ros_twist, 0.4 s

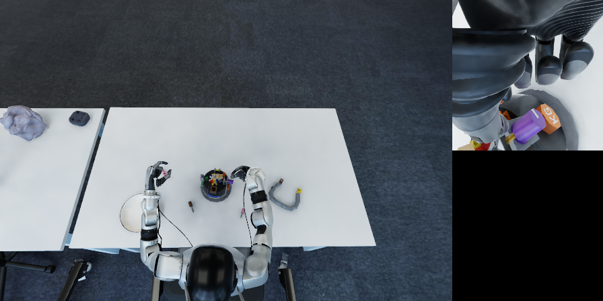R 396 -42 136, -1 97 -24, 74 -15 -66, 23, tips -40 76 128, -38 112 128, -32 75 77, -47 78 73, -57 81 60. L 351 220 278, 59 -81 3, 69 51 52, 23, tips 14 78 131, 11 115 130, 14 81 76, 29 84 75, 42 84 66. Camera -6 -28 1121, 48 2 -88, 8 -100 2

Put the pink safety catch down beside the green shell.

right_twist: {linear: {x: 0.044, y: -0.095, z: 0.028}, angular: {x: 0.09, y: -0.59, z: -0.06}}
right_gripper: {position: 0.028}
right_thumb: {thumb_x: 0.000, thumb_y: 0.000, thumb_z: 0.000}
right_index: {index_x: 0.000, index_y: 0.000, index_z: 0.000}
right_middle: {middle_x: 0.000, middle_y: 0.000, middle_z: 0.000}
right_ring: {ring_x: 0.000, ring_y: 0.000, ring_z: 0.000}
right_little: {little_x: 0.000, little_y: 0.000, little_z: 0.000}
left_twist: {linear: {x: 0.052, y: -0.061, z: -0.063}, angular: {x: 0.41, y: 0.25, z: 0.00}}
left_gripper: {position: 0.027}
left_thumb: {thumb_x: 0.000, thumb_y: 0.000, thumb_z: 0.000}
left_index: {index_x: 0.000, index_y: 0.000, index_z: 0.000}
left_middle: {middle_x: 0.000, middle_y: 0.000, middle_z: 0.000}
left_ring: {ring_x: 0.000, ring_y: 0.000, ring_z: 0.000}
left_little: {little_x: 0.000, little_y: 0.000, little_z: 0.000}
